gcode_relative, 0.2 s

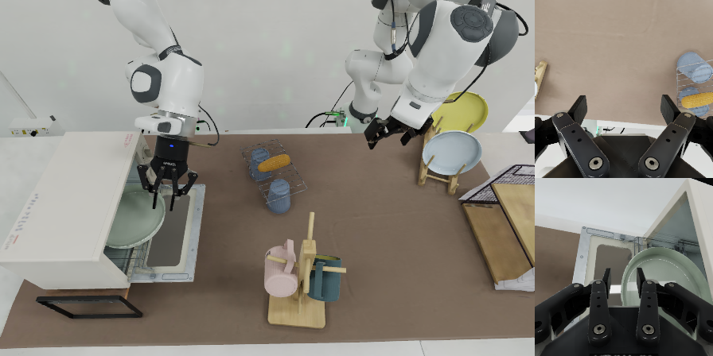R 656 -284 299, 69 -21 -69, 0 -96 29, 35. L 519 277 348, -15 -4 -99, 14 -99 2, 88. Camera 1051 -58 916, -61 3 -80, 4 100 1

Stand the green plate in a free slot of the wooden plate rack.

T1 G91 G1 X-0.4 Y0.3 Z-0.1 A-0.2 B0.1 C-0.1 S36.0
